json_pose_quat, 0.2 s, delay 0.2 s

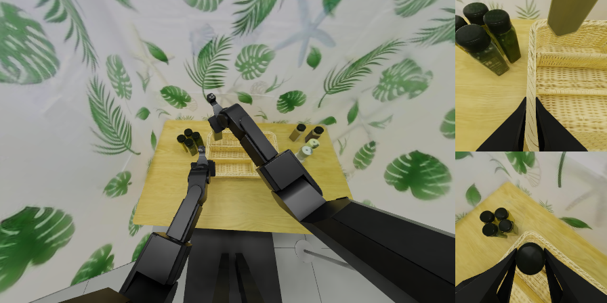R 616 79 202, 49 41 -77, 64 -77 0, 44. L 482 132 71, 71 1 -70, 1 -100 0, 14. Base. Camera 217 26 642, 50 0 -87, 0 -100 0
{"right": {"position": [0.616, 0.079, 0.202], "rotation": [0.117, -0.885, -0.318, -0.319], "gripper": 0.044}, "left": {"position": [0.482, 0.132, 0.071], "rotation": [0.004, -0.923, -0.006, -0.384], "gripper": 0.014}, "base": [0.000, 0.000, 0.000]}

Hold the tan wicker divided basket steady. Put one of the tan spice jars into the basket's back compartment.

{"right": {"position": [0.623, 0.082, 0.189], "rotation": [0.121, -0.882, -0.315, -0.328], "gripper": 0.033}, "left": {"rotation": [0.004, -0.923, -0.005, -0.385], "gripper": 0.007}, "base": [0.000, 0.000, 0.001]}
